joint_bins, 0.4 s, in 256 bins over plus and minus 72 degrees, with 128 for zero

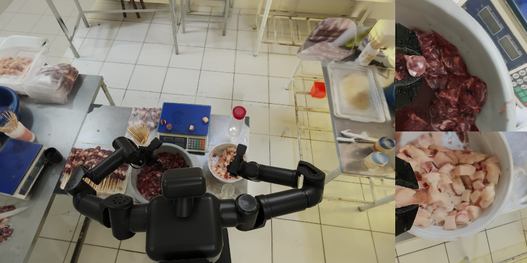R joints 101 -100 -70 -141 -134 -5 -70, 310 -279 107, 25 -12 -96, -41 -91 1, 26. L joints -48 56 -54 -117 71 73 5, 409 163 82, 23 -31 -92, -78 -63 1, 31. Camera -180 -44 1427, 51 -2 -86, -6 -100 -1

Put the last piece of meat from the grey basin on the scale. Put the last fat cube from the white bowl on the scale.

124 131 126 125 123 131 125 65 126 128 132 126 135 133 131 79
